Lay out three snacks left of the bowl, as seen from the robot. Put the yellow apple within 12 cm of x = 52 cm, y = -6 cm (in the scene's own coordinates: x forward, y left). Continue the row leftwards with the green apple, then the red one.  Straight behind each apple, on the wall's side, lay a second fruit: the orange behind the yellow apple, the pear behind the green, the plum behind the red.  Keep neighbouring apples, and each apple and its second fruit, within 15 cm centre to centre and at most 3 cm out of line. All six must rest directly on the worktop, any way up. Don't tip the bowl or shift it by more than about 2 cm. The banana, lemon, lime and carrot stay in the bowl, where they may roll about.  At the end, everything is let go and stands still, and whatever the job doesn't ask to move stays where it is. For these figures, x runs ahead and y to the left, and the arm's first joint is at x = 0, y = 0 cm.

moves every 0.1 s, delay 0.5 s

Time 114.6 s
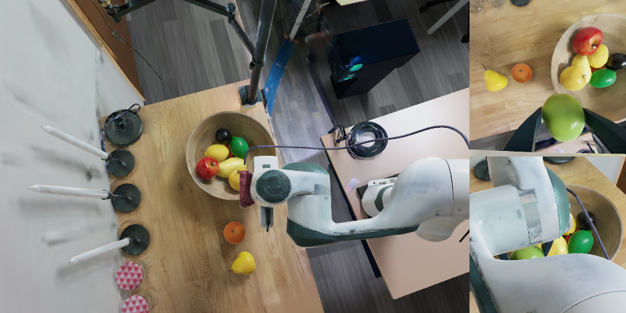C579 R521735265503600500501500600079e637642263

R517514458499514503500
R515510466498510503500
R515511465498510503500
R515511463498512503500
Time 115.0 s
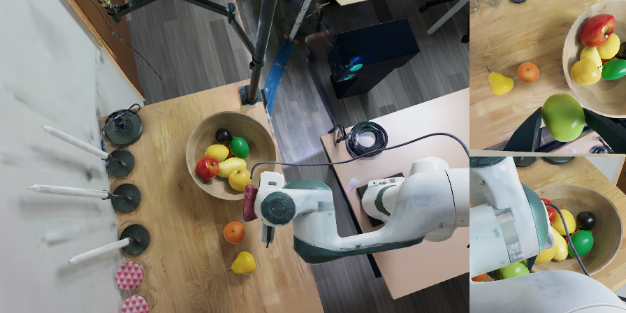C579 R524739255503600501511499599079e638642262

R517513457498514503500
R515510466497511503500
R515512464497511502500
R515513463497512502500
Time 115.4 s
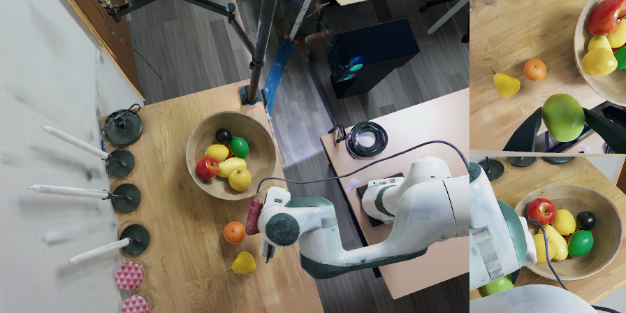C579 R526743245502600502521498598079e638642260

R515516457497514502500
R512513465497511502500
R511523468496510501500
R508529474496509501500
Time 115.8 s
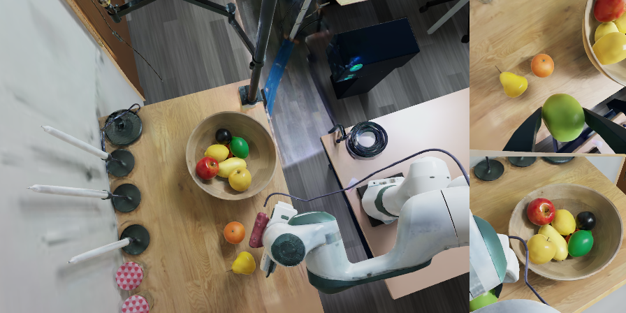C579 R529746235502600503530497595079e639642259

R507534476496509501500
R507534478496508500500
R506530483497506500500
R504525488497504501500
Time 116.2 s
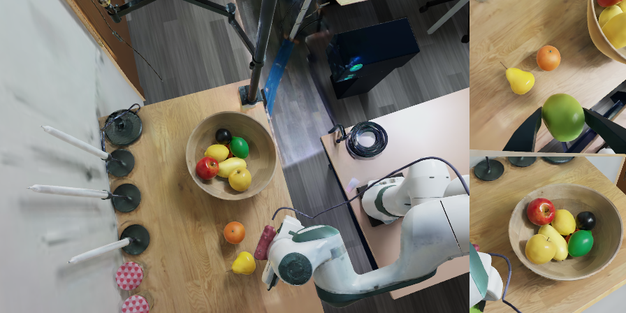C579 R532749226501600503539497592079e639642258

R503520492498503501500
R503517495498502501500
R503514496
R503513496
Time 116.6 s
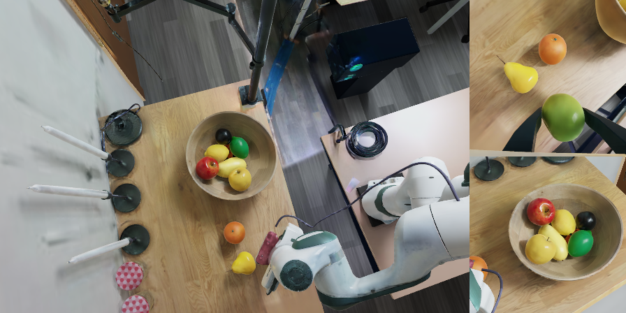C579 R534758220501600502545498589079e635643257

R503513496
R503512497
R503511497
R503510497
